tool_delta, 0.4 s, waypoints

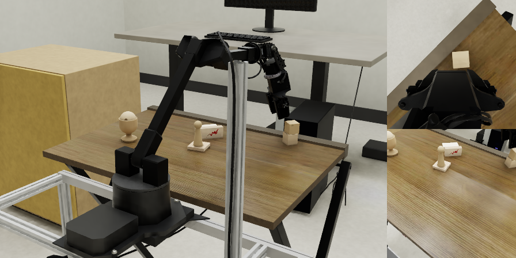R 215 365 1164, 26 96 6, 20 0 -98, 41. Camera 449, 0 33 94, 100 0 0

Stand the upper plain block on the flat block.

R528519505499504499501
